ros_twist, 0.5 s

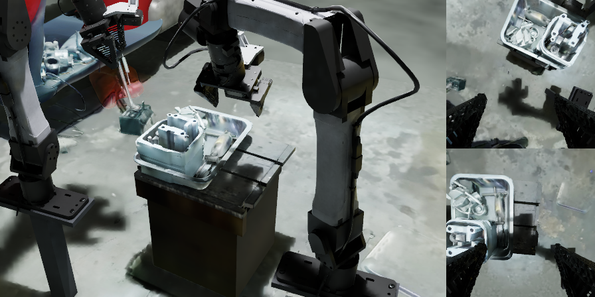R 212 -45 185, 35 -3 -94, -7 -100 1, 93. L 273 261 216, 12 -35 -93, -94 -34 1, 93. Camera -677 -364 751, 76 30 -58, 36 -93 0

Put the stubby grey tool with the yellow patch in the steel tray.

finished: true
